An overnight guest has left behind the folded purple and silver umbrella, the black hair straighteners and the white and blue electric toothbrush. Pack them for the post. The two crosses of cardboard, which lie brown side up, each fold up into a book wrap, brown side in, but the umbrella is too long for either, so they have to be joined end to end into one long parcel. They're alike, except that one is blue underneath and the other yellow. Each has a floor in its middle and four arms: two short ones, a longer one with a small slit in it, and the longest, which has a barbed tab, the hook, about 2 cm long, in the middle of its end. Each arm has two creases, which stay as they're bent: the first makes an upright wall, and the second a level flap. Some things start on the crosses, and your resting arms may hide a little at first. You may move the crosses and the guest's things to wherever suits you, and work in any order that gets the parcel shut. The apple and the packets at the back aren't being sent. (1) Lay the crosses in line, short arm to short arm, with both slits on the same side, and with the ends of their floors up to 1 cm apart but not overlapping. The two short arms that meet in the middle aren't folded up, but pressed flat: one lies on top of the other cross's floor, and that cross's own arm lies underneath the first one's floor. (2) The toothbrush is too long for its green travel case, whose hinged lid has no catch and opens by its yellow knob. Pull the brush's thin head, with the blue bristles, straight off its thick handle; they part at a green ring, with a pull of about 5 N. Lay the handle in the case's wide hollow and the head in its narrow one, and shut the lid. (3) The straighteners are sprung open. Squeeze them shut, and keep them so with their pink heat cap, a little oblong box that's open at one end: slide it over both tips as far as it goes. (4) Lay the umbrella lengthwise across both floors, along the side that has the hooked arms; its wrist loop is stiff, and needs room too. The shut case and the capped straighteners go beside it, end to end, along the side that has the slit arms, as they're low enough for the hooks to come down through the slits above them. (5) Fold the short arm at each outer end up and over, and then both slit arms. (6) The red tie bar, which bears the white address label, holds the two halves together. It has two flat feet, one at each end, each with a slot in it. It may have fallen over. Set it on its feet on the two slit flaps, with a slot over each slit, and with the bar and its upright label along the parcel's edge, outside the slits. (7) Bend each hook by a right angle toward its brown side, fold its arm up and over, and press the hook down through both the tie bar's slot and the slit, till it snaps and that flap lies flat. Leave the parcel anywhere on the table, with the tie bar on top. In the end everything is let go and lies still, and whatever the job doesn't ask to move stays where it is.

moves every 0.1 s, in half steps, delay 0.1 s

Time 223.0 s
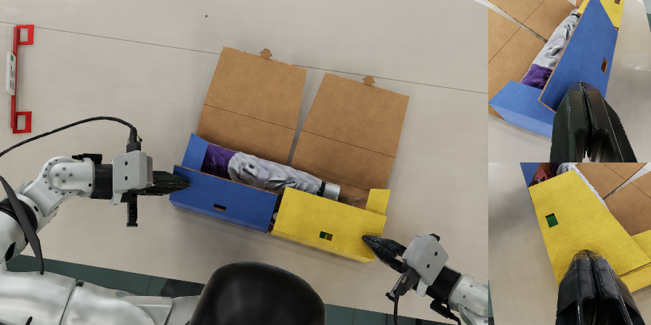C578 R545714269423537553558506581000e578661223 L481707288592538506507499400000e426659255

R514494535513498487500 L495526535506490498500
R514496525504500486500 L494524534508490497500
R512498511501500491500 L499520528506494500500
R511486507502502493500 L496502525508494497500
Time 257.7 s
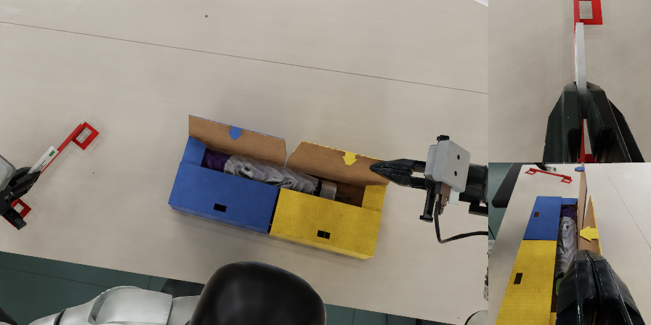C578 R543687290409535522523499597000e578676235 L419720294548564560578500438005e422679231

L492496488
L492496494
L492496496
L492496496
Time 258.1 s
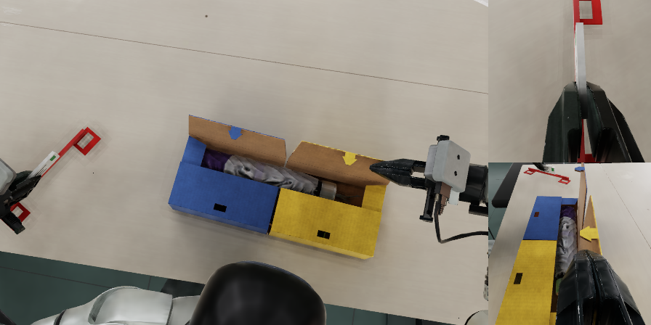C578 R543687290409535522523499597000e578676235 L419720293549564559577501436005e422679230

L491496497
L493498498
L495500497
hold
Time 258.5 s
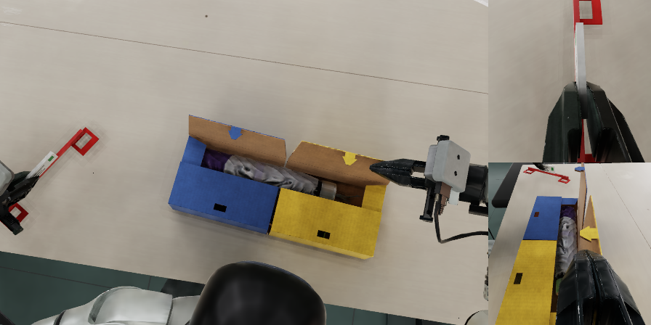C578 R543687290409535522523499597000e578676235 L418719292548564559577502436005e422678230

hold
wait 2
L500512500
L500522500
L502530499499500498495
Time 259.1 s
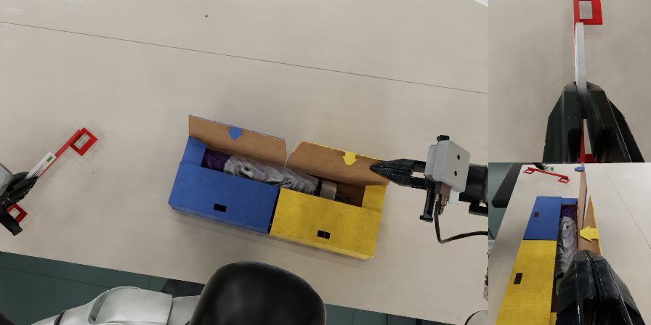C578 R543687290409535522523499597000e578676235 L418720292548564560577502436005e422679230

L501528497
L502526499
L504520499
L502518499
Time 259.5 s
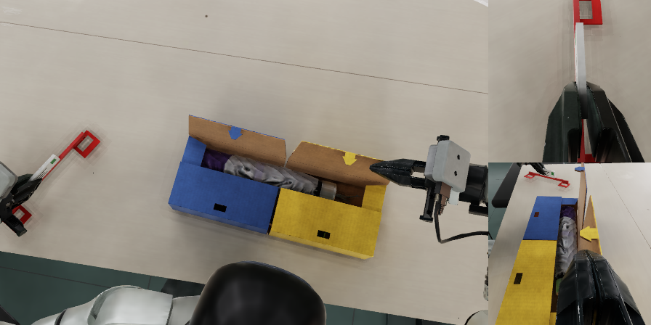C578 R543687290409535522523499597000e578676235 L418724292548564560577501436005e423682231

L502518499
L502518499
L502514499
L502508499
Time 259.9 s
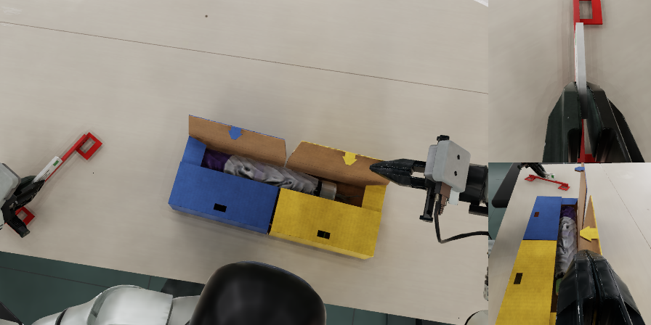C578 R543687290409535522523499597000e578676235 L418727292548564560577501437005e423683231

L503504501497500499514
L503504501497500499514
L503504501497500499511
hold
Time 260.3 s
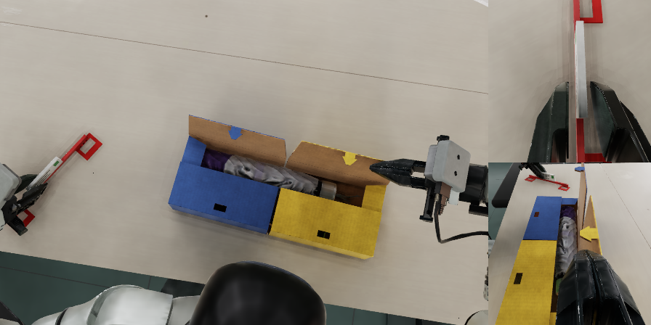C578 R543687290409535522523499597000e578676235 L418727292548564560577501437018e423683232

hold
hold
hold
hold
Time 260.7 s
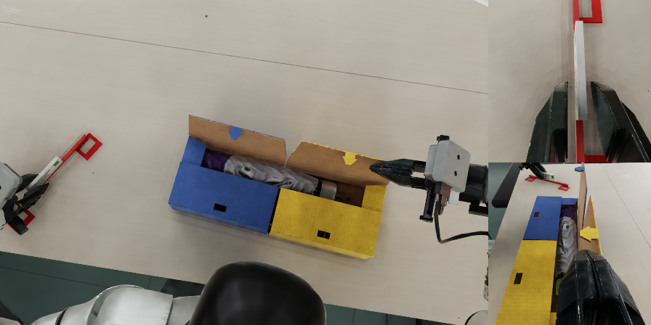C578 R543687290409535522523499597000e578676235 L418727292549564559577500437018e423683232

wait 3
L492474490500500500506
L482448478500500500506
L479428473502500499509
L478420478504502499506
L487444487
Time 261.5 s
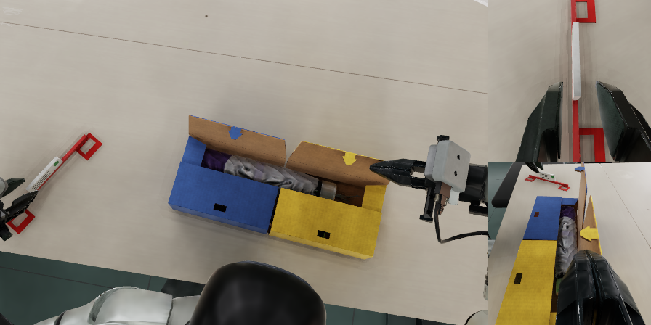C578 R543687290409535522523499597000e578676235 L415720288548566558578499437027e423678229

L493468498
L498490501
L497496499
hold
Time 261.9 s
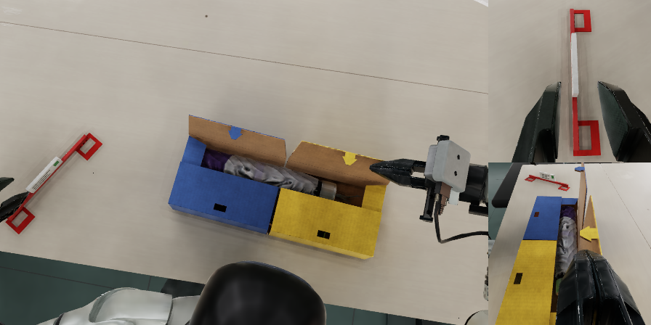C578 R543687290409535522523499597000e578676235 L414715287549565559577500436029e422676228

hold
hold
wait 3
L499500503503498501500e501502497
L497498509505496503500e501504497
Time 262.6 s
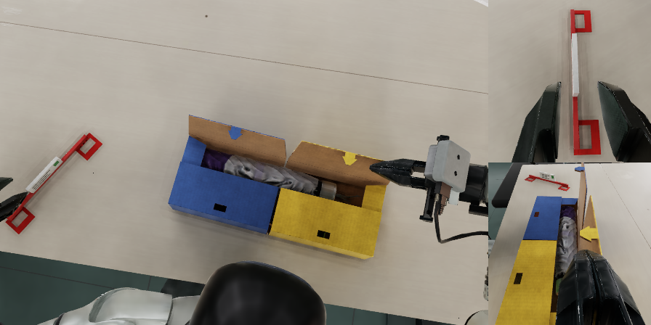C578 R543687290409535522523499597000e578676235 L414714287549564559577500436029e422676228

L492494521512492504500e502510499
L488490533517490507500e501516504
L483488544521486508500e502522506
L475482552528480510500e503526508
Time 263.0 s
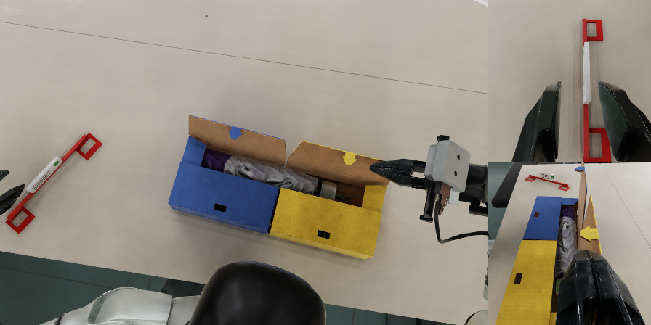C578 R543687290409535522523499597000e578676235 L412713291545560566580506440029e423678228

L470476561533476510500e505530509
L464468564537472511500e506534513
L459458568540468512500e508536516
L451450567544460511500e510540518
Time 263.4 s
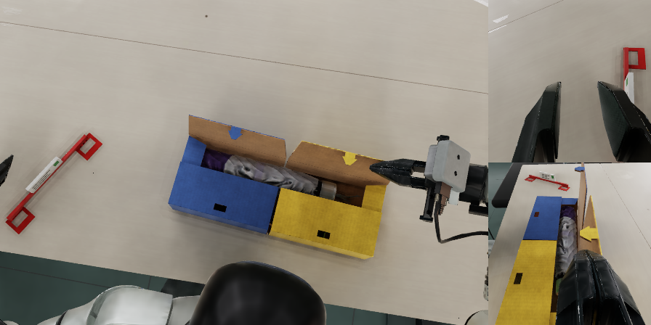C578 R543687290409535522523499597000e578676235 L407709301531546583587521456029e424683230

L445440564547456508500e514542523
L440434560551452506500e516546528
L435430551550448505500e518546534
L431426540551444502500e521544539
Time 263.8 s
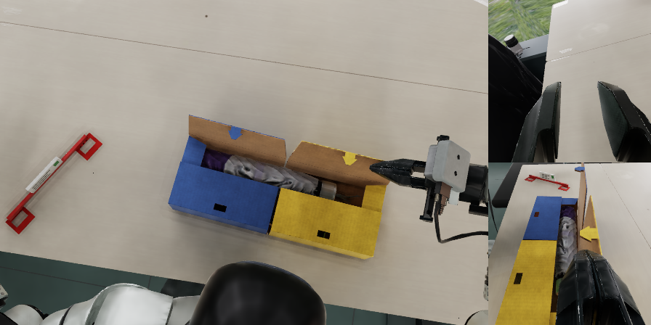C578 R543687290409535522523499597000e578676235 L397699312504520598595531490029e426691234

L427426526552442498500e525544544
L424430512551438494500e529542549
L424438500549434490500e533538554
L425450485546430485500e538534557
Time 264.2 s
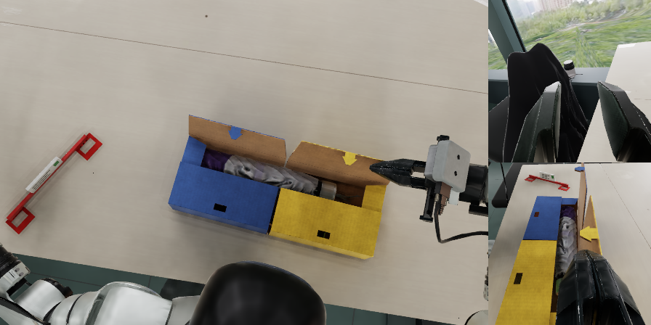C578 R543687290409535522523499597000e578676235 L384688316468490594592521534029e431699242

L432462474544430479500e542528562
L440476465541430476500e545522565
L453494459537430471500e548516568
L466508454533432466500e550510570
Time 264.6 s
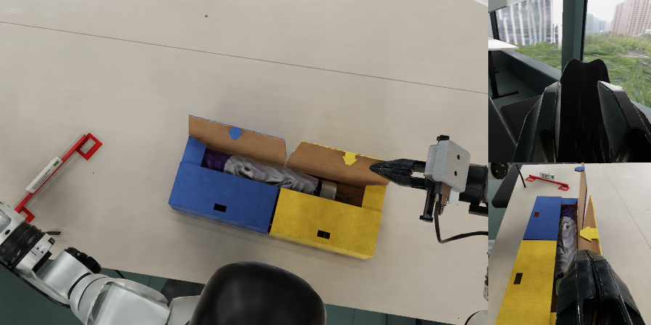C578 R543687290409535522523499597000e578676235 L371685311428477566569492572029e439705253

L481524456527434461500e555502570
L496534457524436458500e555492570
L515544463517438456500e559486569
L534548470515442455500e559478565
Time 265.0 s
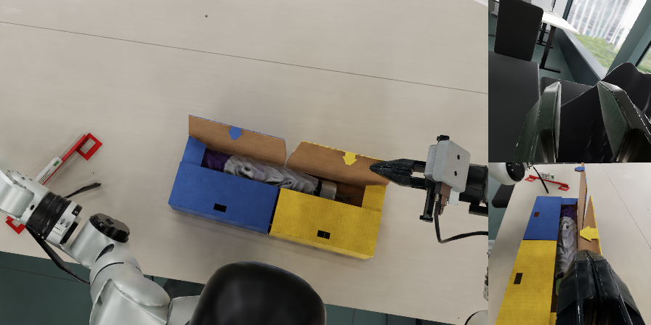C578 R543687290409535522523499597000e578676235 L367694302404494527527463589029e449705265

L551548477510448454500e561472562
L566546482506454454500e559466556
L579538491501458453500e557460553
L589530496497462453500e556454547
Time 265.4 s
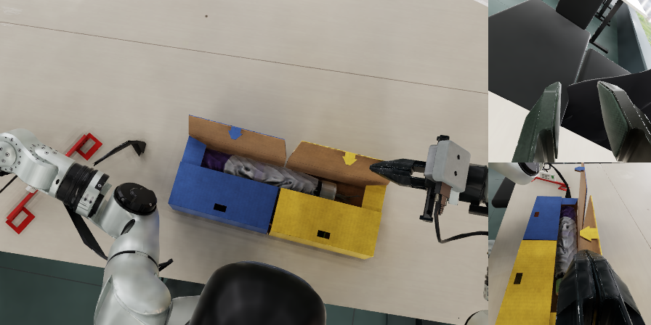C578 R543687290409535522523499597000e578676235 L376709297404528496483455588029e460701276

L595518502496468455500e554450543
L599508505493472458500e552450537
L599496507491476461500e548448530
L596486510491482465500e544448525
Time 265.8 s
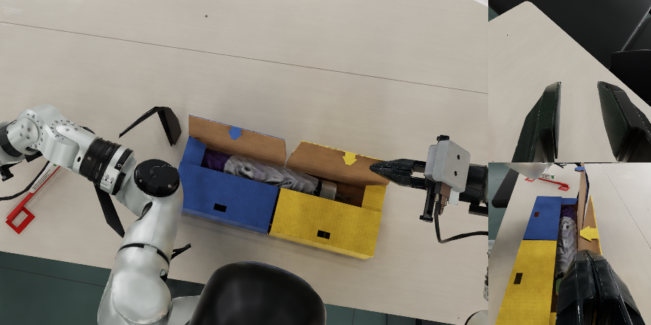C578 R543687290409535522523499597000e578676235 L394718296422557475452469582029e469693283

L592476510490486470500e543450522
L583468510489488474500e539452517
L575462509491490478500e533454512
L564458510492494484500e530456509
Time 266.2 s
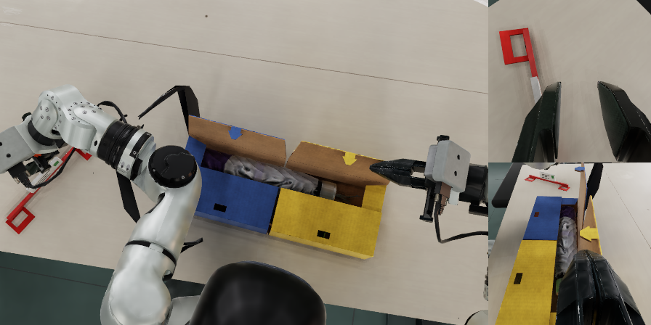C578 R543687290409535522523499597000e578676235 L411720295441572463438489578029e476686286

L554456512494498487500e528462508
L539454508496498493500e521466506
L527456510497500497500e516472503
L513458513e511478503
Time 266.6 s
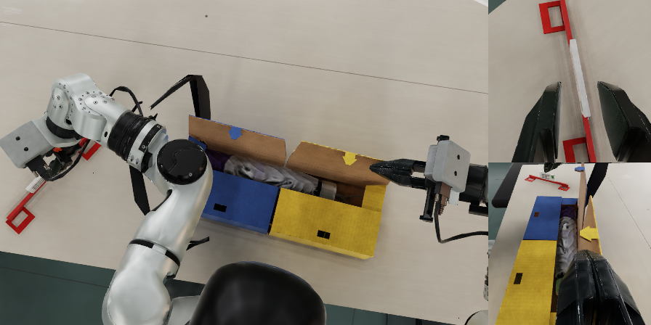C578 R543687290409535522523499597000e578676235 L421719295453577457435503576029e480681287

L501460515503502508500e507484502
L494462515505502509500
L493462517506504511500
L491462518506504511500
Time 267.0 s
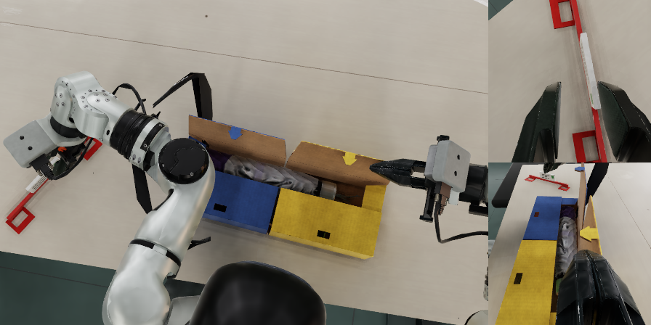C578 R543687290409535522523499597000e578676235 L423719294456577455434506575029e480680287

L491460518506504513500
L492468513506502511500
L494478506504500507500
L497490503
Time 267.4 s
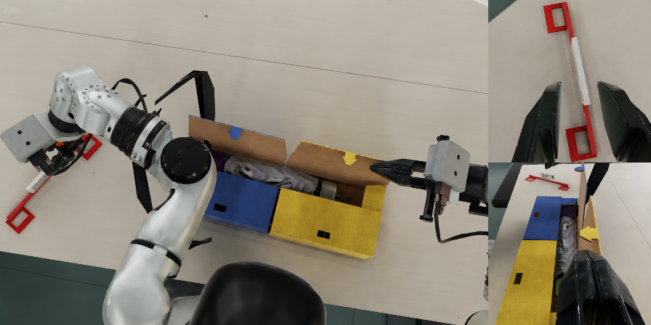C578 R543687290409535522523499597000e578676235 L422715296452577457435502576029e481679287

L499494503
hold
hold
hold
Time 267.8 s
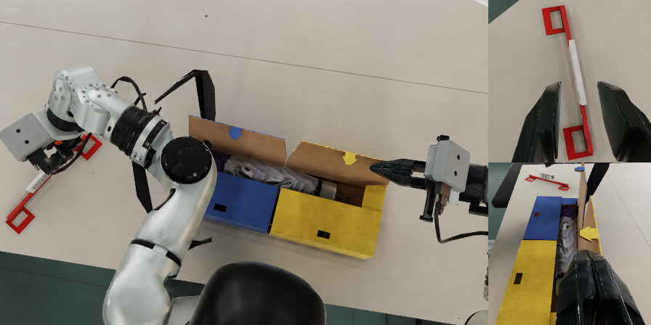C578 R543687290409535522523499597000e578676235 L422714296451576458435500576029e481679287

hold
L492522494
L486538490
L486540490
L489536493
L489534493e492500503
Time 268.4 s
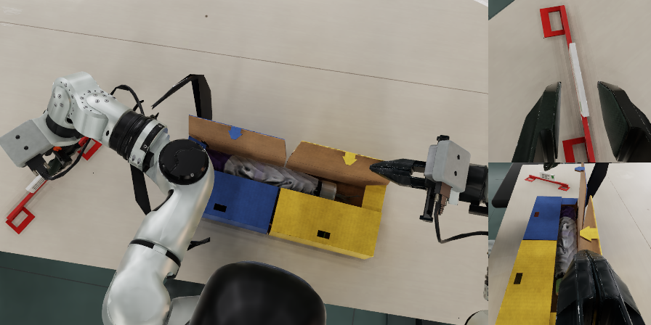C578 R543687290409535522523499597000e578676235 L420718295451576457435501576029e480681287

L491534492e492498503
L492528490
L495520491
L493518492
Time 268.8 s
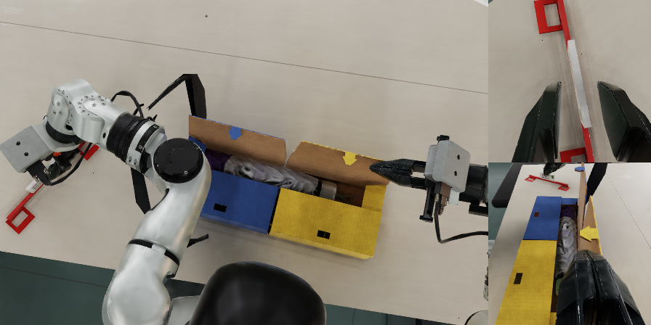C578 R543687290409535522523499597000e578676235 L419723294451577458435500576029e479681287

L494518494
L494522494
L496522495
L498516494
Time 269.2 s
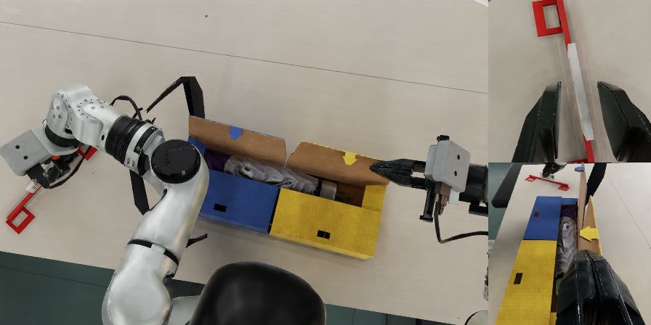C578 R543687290409535522523499597000e578676235 L418725293451576457435501576029e478683287

L499510496
L499508498
L499506498499498498471
L499506498499498498471
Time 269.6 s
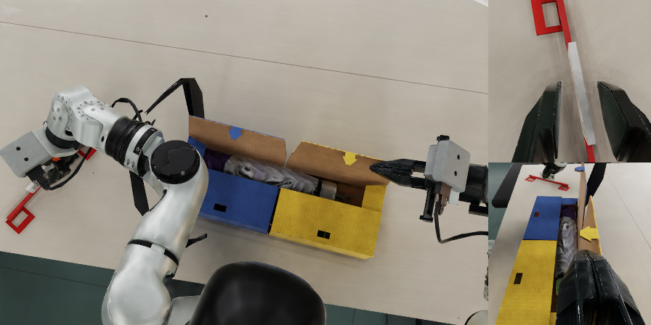C578 R543687290409535522523499597000e578676235 L418726293451576458435500576023e478683287

L499506496500498500484
L501506496500500500495
L501504497500500500495
L501504497497500499495
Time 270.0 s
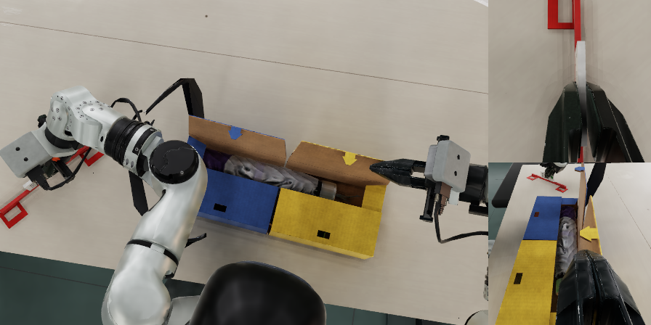C578 R543687290409535522523499597000e578676235 L417726293451576458435500576005e477683287

L501504497
L502504499
hold
hold
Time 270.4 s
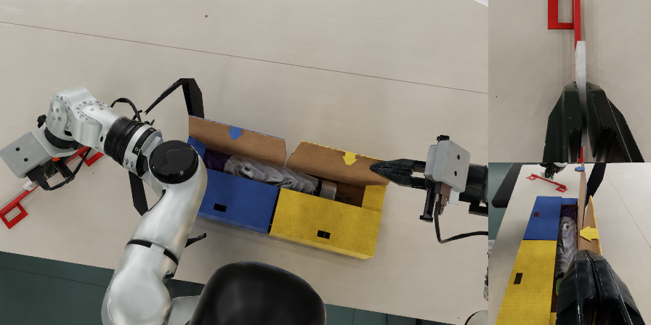C578 R543687290409535522523499597000e578676235 L417726293451576457434500575005e477683287

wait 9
L500484500
L500466500
L493460504503510501495
L480460509504516507495
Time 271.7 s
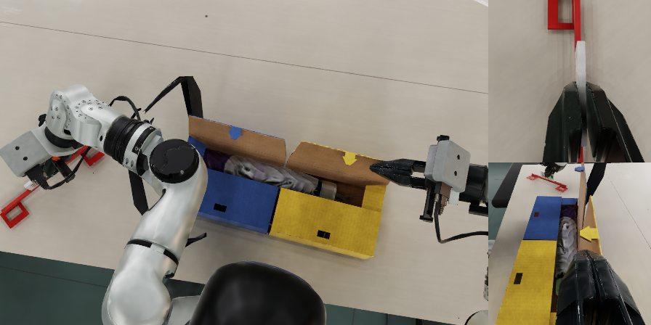C578 R543687290409535522523499597000e578676235 L418725293452577458435502576005e478682287

L468472517508528512495
L461480528511538513495
L456482533513544515495
L456484533513544513495
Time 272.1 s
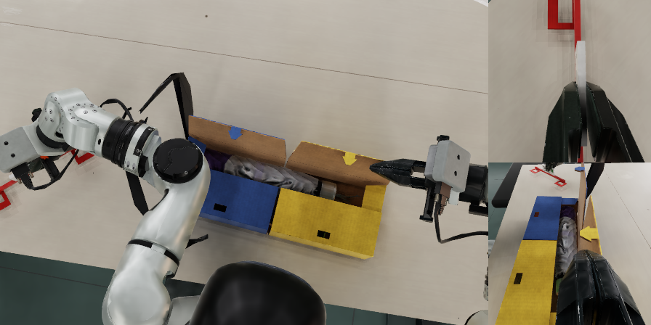C578 R543687290409535522523499597000e578676235 L413722296442576470449495586005e478682287

L456484533513546513495
L456484533513544513495
L456482533513544515495
L457480535515544514495
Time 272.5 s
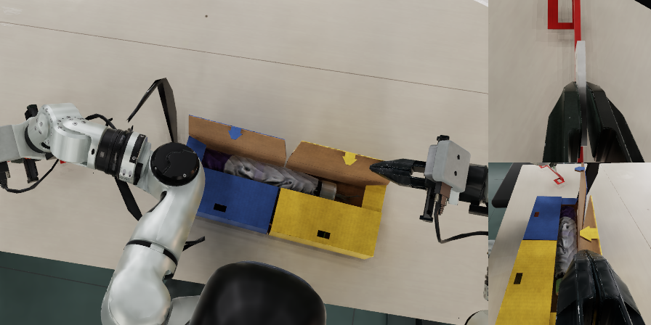C578 R543687290409535522523499597000e578676235 L406721301433573492474486596005e476686286

L457480535515546514495
L457480535515546514495
L463480535515546514495
L468478536515546512495
